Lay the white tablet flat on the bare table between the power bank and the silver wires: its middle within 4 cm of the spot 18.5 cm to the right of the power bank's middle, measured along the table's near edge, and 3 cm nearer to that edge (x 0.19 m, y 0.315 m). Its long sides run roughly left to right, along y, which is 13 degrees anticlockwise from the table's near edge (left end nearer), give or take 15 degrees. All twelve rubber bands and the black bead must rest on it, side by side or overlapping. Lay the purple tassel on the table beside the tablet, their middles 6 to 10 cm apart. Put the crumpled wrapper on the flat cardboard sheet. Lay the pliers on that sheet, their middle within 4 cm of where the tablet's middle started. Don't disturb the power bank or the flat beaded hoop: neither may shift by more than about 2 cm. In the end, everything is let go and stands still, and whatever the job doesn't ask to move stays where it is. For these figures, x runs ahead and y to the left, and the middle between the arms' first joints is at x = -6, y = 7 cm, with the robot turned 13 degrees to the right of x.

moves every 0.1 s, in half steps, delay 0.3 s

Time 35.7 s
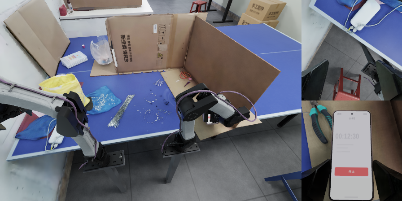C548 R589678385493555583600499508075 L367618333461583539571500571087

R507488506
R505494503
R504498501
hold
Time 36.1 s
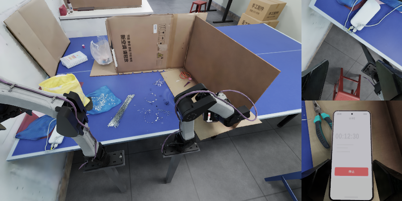C548 R588675387492550586600499510075 L367618333461583539571500571087

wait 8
R486498509499492496490
R473492518500484492490
R459488527498478489490
R454484529499476485490
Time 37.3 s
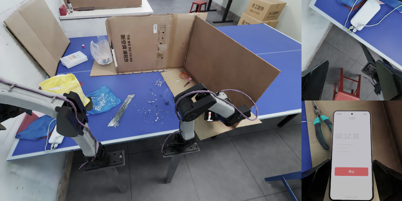C548 R589674387492549587599498510075 L367618333461583539571500571087

R443480532500472482490
R435482534501470480490
R436488528500472482490
R433500526499474485490
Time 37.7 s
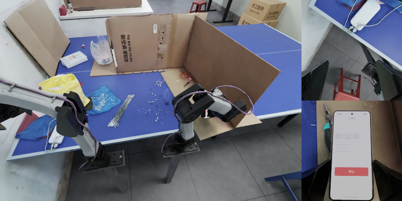C548 R582672393483549586597495522075 L367618333461583539571500571087

R429512523496476491490
R422518525495476493490
R424518526498476491490
R430516527500478490490
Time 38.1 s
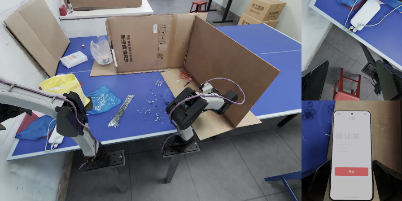C548 R571667399471548583591486540075 L367618333461583539571500571087

R434514528500480490490
R436514526502482490490
R436512526502484490490
R436512526504484491490
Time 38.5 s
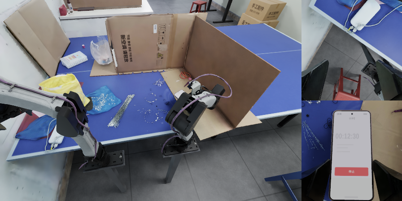C548 R555668404456549575581487557075 L367618333461583539571500571087

R434510528506486491490
R436510528506486491490
R436508526508488492490
R438506527510490492490
